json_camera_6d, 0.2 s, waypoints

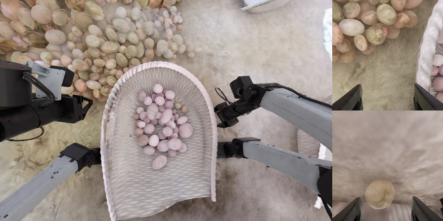R 229 48 553, -37 42 83, 43 87 -25, 50. L -268 -29 358, 4 -28 96, 99 13 0, 50. Camera 573, 3 -25 -97
{"right": {"position": [0.229, 0.048, 0.553], "rotation": [0.820, -0.269, 0.505, 0.435, 0.866, -0.245], "gripper": 0.050}, "left": {"position": [-0.268, -0.029, 0.358], "rotation": [0.122, -0.951, -0.285, 0.992, 0.127, 0.001], "gripper": 0.050}}

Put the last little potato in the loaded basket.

{"right": {"position": [0.223, 0.051, 0.571], "rotation": [0.820, -0.265, 0.508, 0.424, 0.877, -0.225], "gripper": 0.040}, "left": {"position": [-0.268, -0.029, 0.358], "rotation": [0.121, -0.954, -0.276, 0.992, 0.126, -0.001], "gripper": 0.050}}
